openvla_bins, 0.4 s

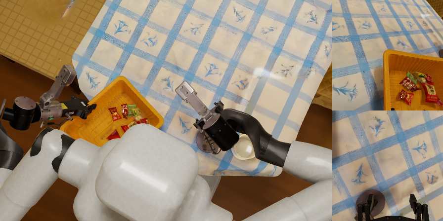R 130 10 1289, -4 -19 98, 74 -66 -10, 69. L -241 -16 1347, 64 -10 76, 63 63 -45, 4. Camera 1400, 0 -17 -98

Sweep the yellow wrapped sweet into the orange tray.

162 122 125 130 133 137 254 162 99 134 128 128 128 0
